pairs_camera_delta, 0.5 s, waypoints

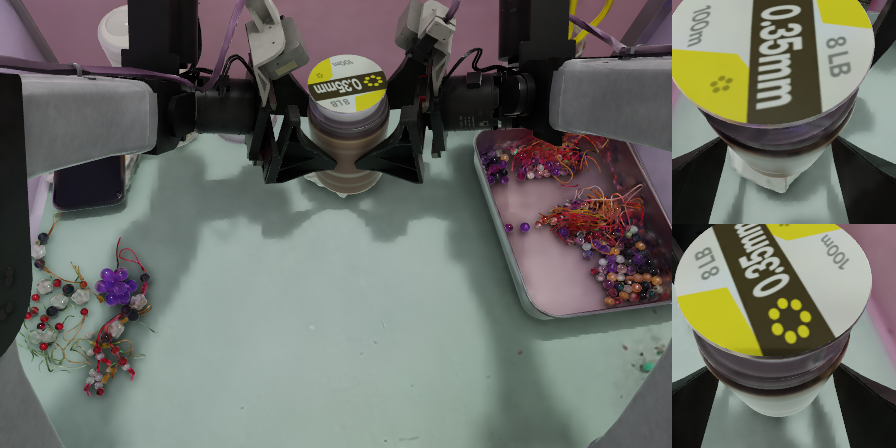R 39 -109 591, -95 -2 31, 17 -86 49, 85. L -18 -105 591, 93 -3 36, 21 84 -49, 77. Camera 562, 3 -45 -89

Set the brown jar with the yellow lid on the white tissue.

R: position x=-7 y=+1 z=-1 rotation rx=+2.3 ry=-3.6 rz=-0.2 grip=-15 | L: position x=-3 y=+0 z=+0 rotation rx=+1.7 ry=+1.1 rz=-0.1 grip=-7
